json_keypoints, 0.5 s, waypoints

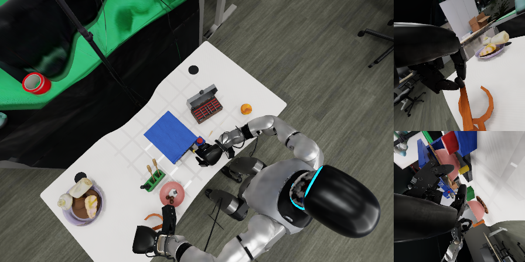R 309 37 65, 74 18 -65, -31 95 -8, 38, tips -9 64 129, -1 113 127, -44 51 62. L 269 419 119, -3 17 -98, -97 -23 -1, 14, tips -14 -77 124, -12 -100 123, -52 -48 59. Camera 248 129 950, 15 -19 -97, -80 -61 0
{"right": {"points": [220.2, 14.9, 143.3, 317.5, 9.2, 67.5, 299.7, 64.0, 62.7], "thumb": [-8.8, 63.9, 128.7], "index": [-1.4, 112.8, 126.8], "middle": [-43.7, 50.5, 62.1]}, "left": {"points": [273.3, 399.0, 237.0, 252.6, 415.5, 118.7, 286.1, 423.4, 118.9], "thumb": [-13.9, -76.5, 124.4], "index": [-12.0, -100.0, 123.3], "middle": [-51.7, -47.5, 58.6]}}

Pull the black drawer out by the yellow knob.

{"right": {"points": [241.3, 19.9, 126.0, 338.2, 16.5, 50.1, 320.9, 68.5, 45.5], "thumb": [-8.8, 63.8, 128.7]}, "left": {"points": [273.3, 399.1, 236.9, 259.6, 417.1, 118.6, 279.1, 421.7, 118.7], "thumb": [-13.9, -76.4, 124.4], "index": [-12.0, -100.2, 123.4]}}
